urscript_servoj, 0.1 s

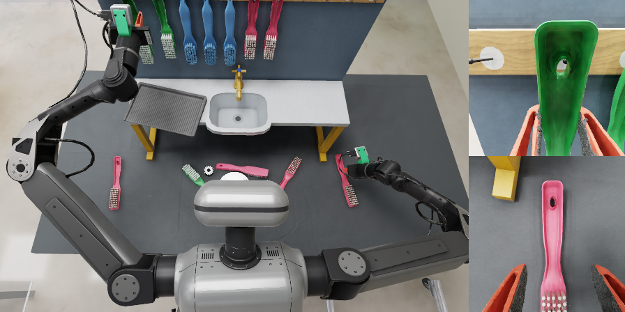R joints 19 97 -63 -30 -50 38, 397 -475 98, 42 6 -90, 15 -99 0, 50. L joints -66 137 -76 62 62 -78, 649 278 613, 100 0 -3, 0 -100 -1, 26. Camera -17 24 1172, 41 -2 -91, -2 -100 1
servoj([0.3303, 1.6968, -1.0930, -0.5175, -0.8769, 0.6605]) # right
rq_move(125) # right
servoj([-1.1538, 2.3951, -1.3232, 1.0749, 1.0878, -1.3573]) # left
rq_move(188) # left

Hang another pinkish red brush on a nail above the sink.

servoj([0.3060, 1.7018, -1.1013, -0.5220, -0.8701, 0.6560]) # right
rq_move(123) # right
servoj([-1.1607, 2.4002, -1.3280, 1.0695, 1.0860, -1.3488]) # left
rq_move(255) # left
